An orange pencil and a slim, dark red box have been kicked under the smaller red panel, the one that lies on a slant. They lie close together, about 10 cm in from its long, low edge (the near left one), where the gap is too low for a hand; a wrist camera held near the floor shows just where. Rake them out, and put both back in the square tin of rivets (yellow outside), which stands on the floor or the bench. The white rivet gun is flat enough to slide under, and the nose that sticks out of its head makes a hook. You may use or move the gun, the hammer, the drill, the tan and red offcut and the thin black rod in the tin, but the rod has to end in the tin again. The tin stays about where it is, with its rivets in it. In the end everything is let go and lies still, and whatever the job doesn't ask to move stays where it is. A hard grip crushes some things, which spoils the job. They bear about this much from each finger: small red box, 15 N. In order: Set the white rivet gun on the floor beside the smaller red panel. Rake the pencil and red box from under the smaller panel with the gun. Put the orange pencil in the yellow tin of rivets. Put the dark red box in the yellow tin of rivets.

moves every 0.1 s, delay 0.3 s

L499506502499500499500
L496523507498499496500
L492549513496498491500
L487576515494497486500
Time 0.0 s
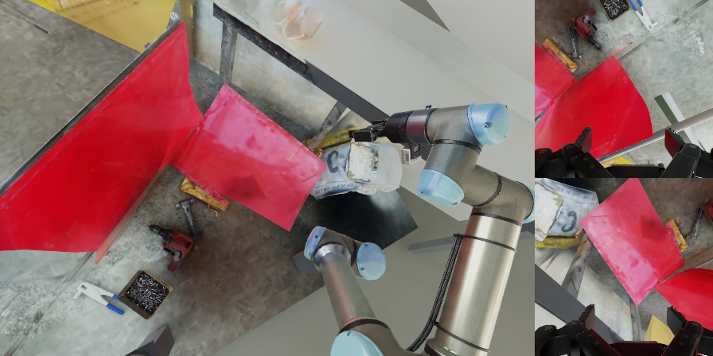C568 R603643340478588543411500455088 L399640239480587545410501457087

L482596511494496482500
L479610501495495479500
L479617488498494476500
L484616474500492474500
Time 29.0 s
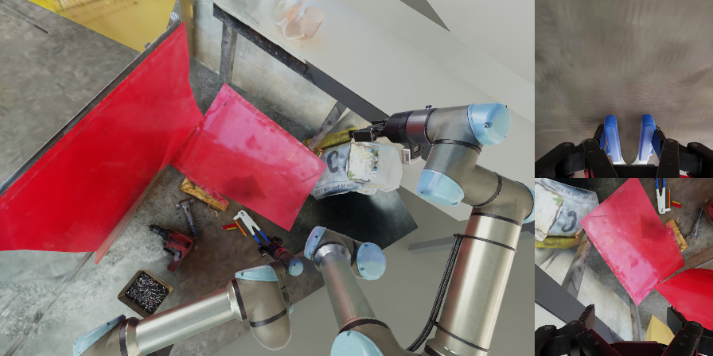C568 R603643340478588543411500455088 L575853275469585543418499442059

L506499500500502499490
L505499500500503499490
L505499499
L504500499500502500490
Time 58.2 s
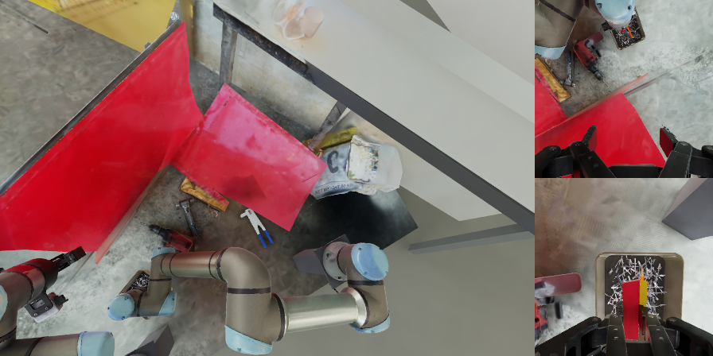C568 R437821213500600500445500416021 L407699247486596525416502446077

R500507501
hold
hold
hold
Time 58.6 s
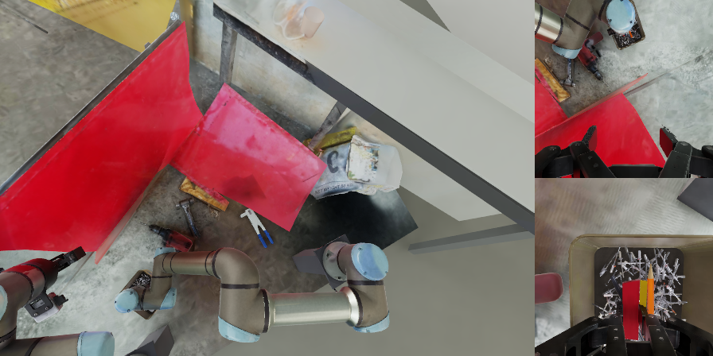C568 R435840214500600500445500416021 L407699247486596525416502446077

R499499500500500500518
R500499500500500500518
R500499500500500500517
hold
R498498500
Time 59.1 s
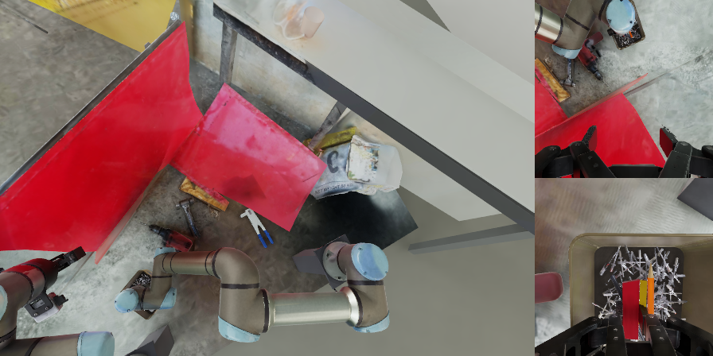C568 R435840214500600500445500416028 L407699247486596525416502446077

R498498500
R499485500
R500474500
R500457502
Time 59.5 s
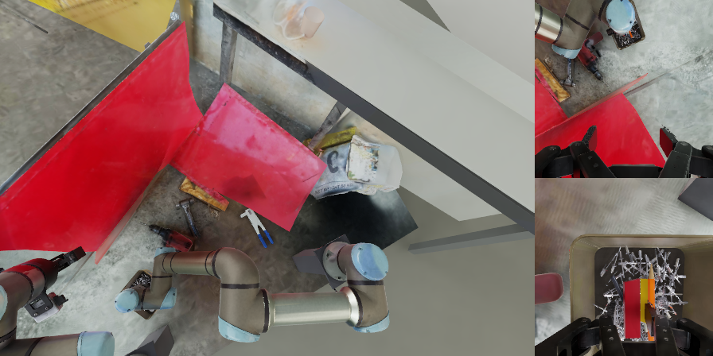C568 R435840214500600500445500416039 L407699247486596525416502446077

R500451505
R500446512
R500447518
R500448522
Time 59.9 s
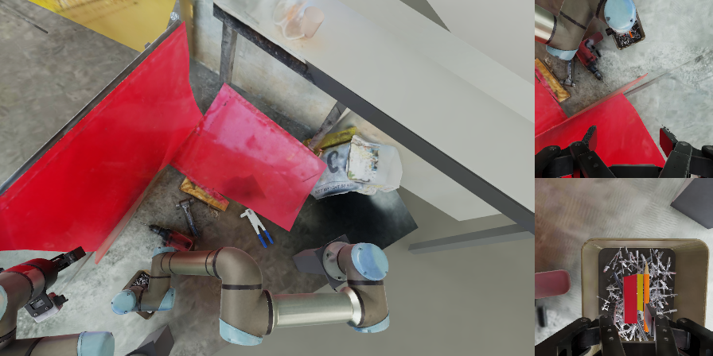C568 R435829215500600500445500416039 L407699247486596525416502446077

R500449523
R500468515
R500487507
hold
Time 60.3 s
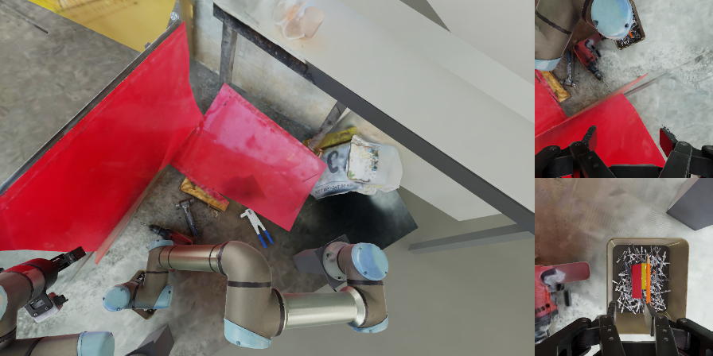C568 R434810221500600500445500416039 L407699247486596525416502446077

hold
hold
hold
hold
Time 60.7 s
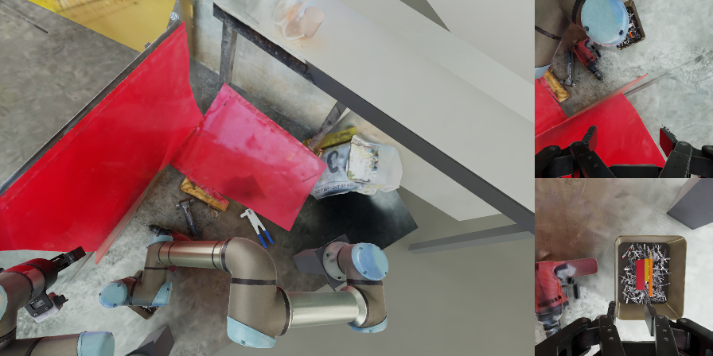C568 R434804224500600500445500416039 L407699247486596525416502446077

hold
hold
hold
hold
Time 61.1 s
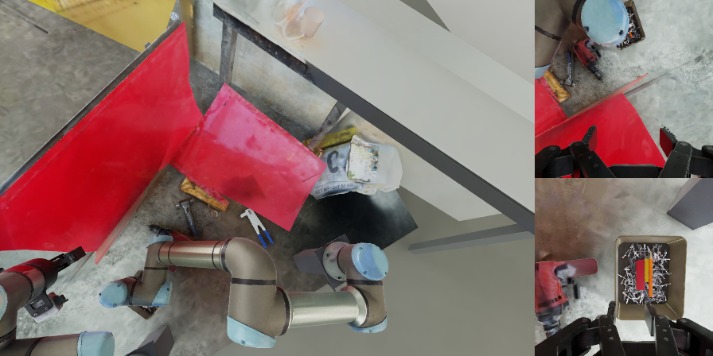C568 R434804224500600500445500416039 L407699247486596525416502446077

hold
hold
hold
hold
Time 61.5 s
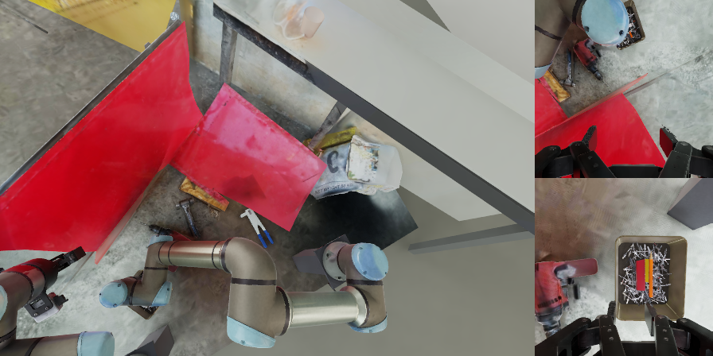C568 R434804224500600500445500416039 L407699247486596525416502446077

hold
hold
hold
hold
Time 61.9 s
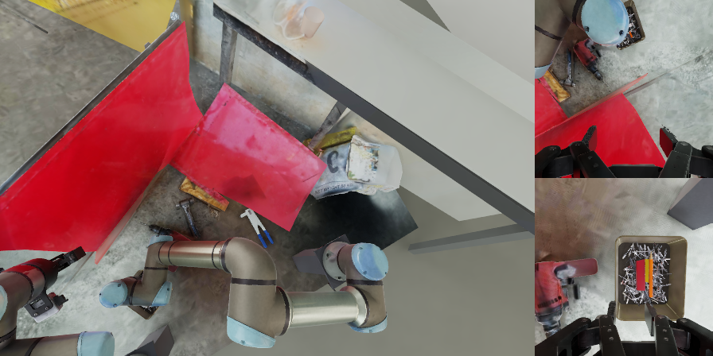C568 R434804224500600500445500416039 L407699247486596525416502446077

done
